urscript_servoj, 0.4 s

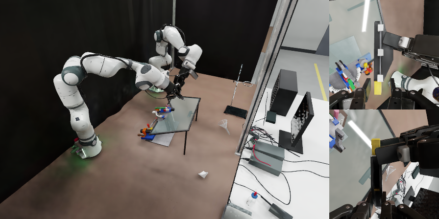R joints 50 -5 -9 -123 26 159 -127, 509 -82 419, 40 56 -73, 42 60 69, 16. L joints -36 12 -5 -95 -46 119 -10, 446 -31 430, -20 -69 -70, -12 -69 71, 36. Camera 954 -1103 1122, -39 70 -60, 88 48 0
servoj([0.8704, -0.0855, -0.1564, -2.1500, 0.4526, 2.7710, -2.2251]) # right
rq_move(207) # right
servoj([-0.6356, 0.2123, -0.0860, -1.6506, -0.8042, 2.0772, -0.1785]) # left
rq_move(151) # left

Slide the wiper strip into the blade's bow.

servoj([0.8700, -0.0851, -0.1564, -2.1476, 0.4504, 2.7654, -2.2312]) # right
rq_move(255) # right
servoj([-0.5960, 0.1129, -0.0680, -1.6916, -0.7994, 1.9965, -0.1795]) # left
rq_move(153) # left
